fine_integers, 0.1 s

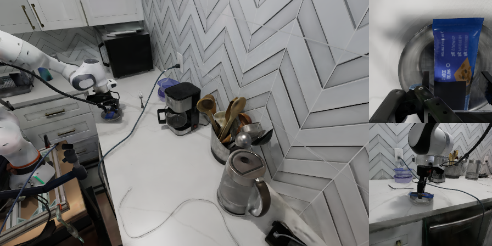R 464 112 37, 4 6 -100, -80 60 0, 59. Camera 332 -927 745, 42 63 -65, 83 -56 0
46427,11178,3713,-13709,27618,510,5934

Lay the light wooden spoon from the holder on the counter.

46403,10941,4127,-13780,27523,480,6000
